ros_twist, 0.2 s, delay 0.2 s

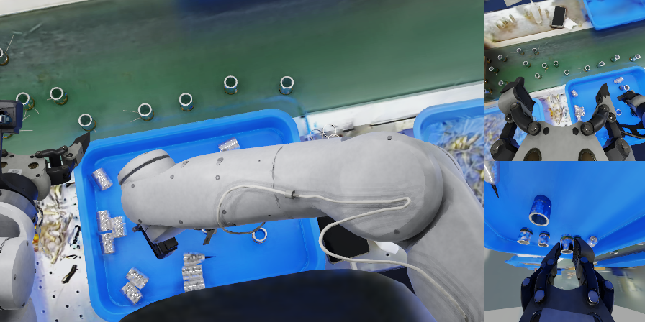R 373 2 51, 16 -33 -93, 91 42 0, 24. L 452 244 223, 80 -11 -59, -15 -99 -1, 121. Camera 185 -2 1039, 23 -3 -97, -13 -99 0

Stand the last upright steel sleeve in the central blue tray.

right_twist: {linear: {x: 0.000, y: -0.001, z: -0.033}, angular: {x: 0.00, y: 0.00, z: 0.00}}
right_gripper: {position: 0.000}
left_twist: {linear: {x: 0.000, y: 0.000, z: 0.000}, angular: {x: 0.00, y: 0.00, z: 0.00}}
left_gripper: {position: 0.121}
